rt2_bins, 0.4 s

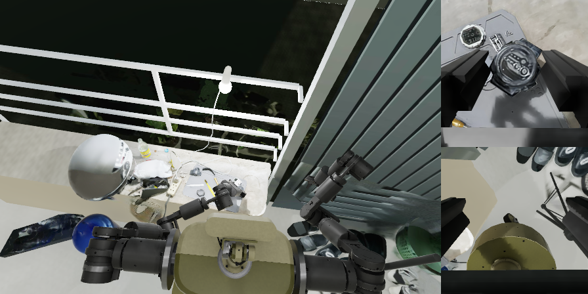R 399 -413 222, -5 1 -100, -66 -75 2, 78. L 457 -40 62, 39 -31 -87, -63 -77 0, 48. Camera -98 42 1356, 54 3 -84, 9 -100 2

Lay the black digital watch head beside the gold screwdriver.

0 128 128 128 128 128 128 0 162 164 128 128 128 219 122
